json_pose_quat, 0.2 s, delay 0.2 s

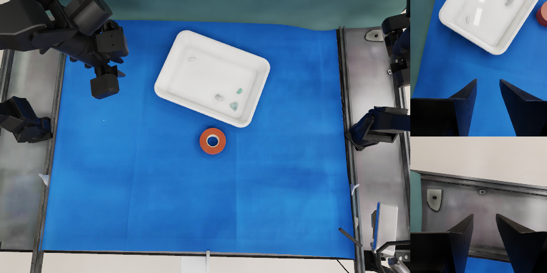R 205 -537 92, 7 -33 -94, -99 -13 -3, 34. L 139 211 143, 8 -37 -93, -98 -20 -1, 34. Camera -162 10 791, 20 -3 -98, 1 -100 3
{"right": {"position": [0.205, -0.537, 0.092], "rotation": [0.101, 0.738, -0.653, 0.139], "gripper": 0.034}, "left": {"position": [0.139, 0.211, 0.143], "rotation": [0.119, 0.761, -0.620, 0.152], "gripper": 0.034}}

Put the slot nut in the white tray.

{"right": {"position": [0.215, -0.590, 0.055], "rotation": [0.126, 0.713, -0.679, 0.125], "gripper": 0.033}, "left": {"gripper": 0.033}}
